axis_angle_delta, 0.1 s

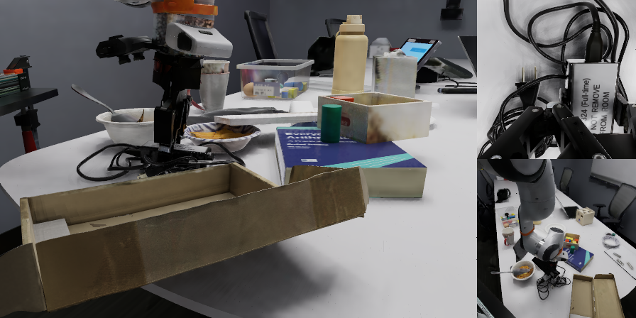R 418 -23 19, -17 3 -99, 15 99 1, 46. Camera 505 -665 210, 4 95 -30, 100 -4 0

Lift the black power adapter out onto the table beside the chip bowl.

position: 3.6 -1.1 0.1; rotation: 0.09 -0.16 0.98 5.6; gripper: 0.6
